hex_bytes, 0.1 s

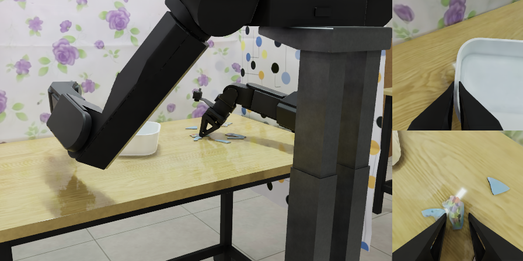R 28 367 1378, -54 82 17, 29 -1 96, 43. L -350 319 1197, -7 78 62, 99 0 11, 8. Camera 381, 0 25 97, 100 0 0

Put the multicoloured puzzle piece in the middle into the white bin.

8008008007FF8077FEADD800800800800800800F91
